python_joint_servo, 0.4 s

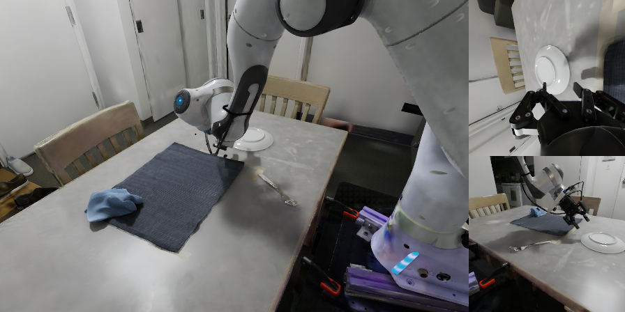R joints 7 41 -18 -107 -54 134 41, 587 -249 63, -7 -74 -67, 7 66 -74, 70. Camera 161 515 569, 40 -72 -56, -87 -49 0
arm.servo_j([0.123, 0.723, -0.319, -1.869, -0.940, 2.333, 0.710])
arm.gripper.move(0.070)

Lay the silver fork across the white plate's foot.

arm.servo_j([-0.168, 0.486, -0.127, -1.956, -0.529, 2.417, 0.255])
